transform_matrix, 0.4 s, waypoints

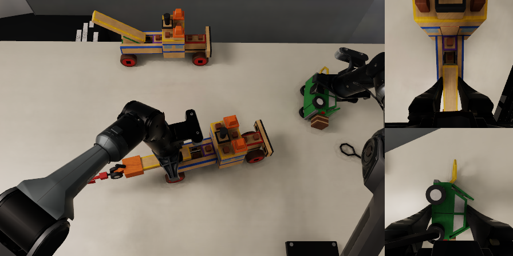R 505 -384 64, 28 21 -94, -17 -95 -26, 70. L 298 41 105, 5 -22 -97, -97 -25 1, 31. Camera 9 5 865, 43 -1 -90, 0 -100 1
right matrix: 0.944 -0.166 0.284 0.505 -0.229 -0.951 0.206 -0.384 0.236 -0.260 -0.936 0.064; gripper: 0.070
left matrix: 0.250 -0.967 0.049 0.298 -0.941 -0.254 -0.222 0.041 0.227 0.009 -0.974 0.105; gripper: 0.031

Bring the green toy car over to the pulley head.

right matrix: 0.919 -0.001 0.393 0.467 -0.013 -0.999 0.029 -0.365 0.393 -0.032 -0.919 0.185; gripper: 0.057
left matrix: 0.250 -0.967 0.046 0.298 -0.942 -0.254 -0.220 0.041 0.225 0.011 -0.974 0.107; gripper: 0.046
